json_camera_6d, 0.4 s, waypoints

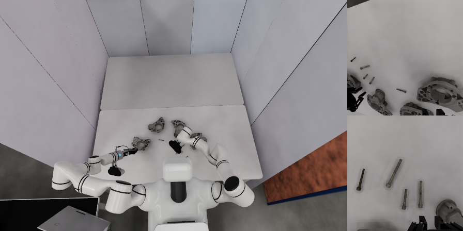R 59 174 1423, -2 21 98, -68 -72 14, 19. L -256 227 1297, 47 -7 88, -88 -1 47, 19. Camera 1386, -1 -48 -88
{"right": {"position": [0.059, 0.174, 1.423], "rotation": [-0.733, 0.661, -0.159, -0.680, -0.720, 0.142], "gripper": 0.019}, "left": {"position": [-0.256, 0.227, 1.297], "rotation": [0.025, 0.998, 0.066, -0.883, -0.008, 0.469], "gripper": 0.019}}

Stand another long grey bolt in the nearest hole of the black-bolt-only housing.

{"right": {"position": [0.057, 0.195, 1.456], "rotation": [-0.733, 0.662, -0.159, -0.680, -0.719, 0.143], "gripper": 0.020}, "left": {"position": [-0.256, 0.227, 1.297], "rotation": [0.025, 0.998, 0.065, -0.884, -0.008, 0.468], "gripper": 0.020}}
